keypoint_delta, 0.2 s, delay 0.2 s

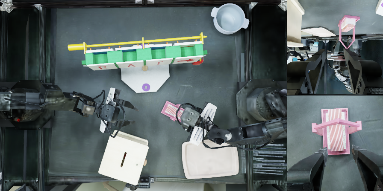R 150 796 -49, -47 85 25, 45 -1 89, 37. L -45 737 -43, 87 43 -24, 25 2 97, 34. Camera 862, -1 100 4, 100 1 0

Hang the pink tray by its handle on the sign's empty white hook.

R527420504524516495531511502 L543508515497499477491499489
